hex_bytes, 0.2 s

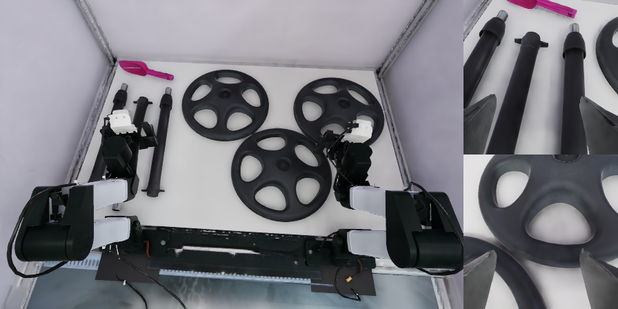R 346 740 438, 14 24 96, 98 8 -16, 89. L -310 713 467, -11 13 99, 99 -3 11, 89. Camera 825, 0 89 46, 100 0 0

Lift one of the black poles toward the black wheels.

8008008008008008000138107EC8118017D5808000
